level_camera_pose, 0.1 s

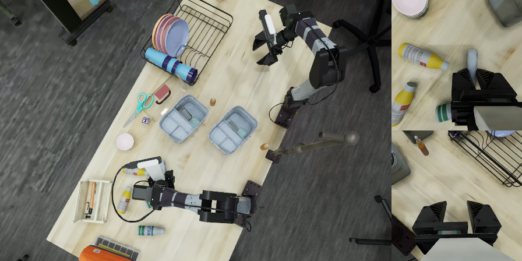R 268 1123 562, -62 77 -16, -24 0 97, 60. L -155 1220 38, -4 88 48, 98 -5 18, 20. Camera 1244, -1 98 19, 100 1 0
R567781390438577484476500597060 L461805260496588548598495518020

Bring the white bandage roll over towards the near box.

R567781390438577484476500597059 L468790264502588548599492511000
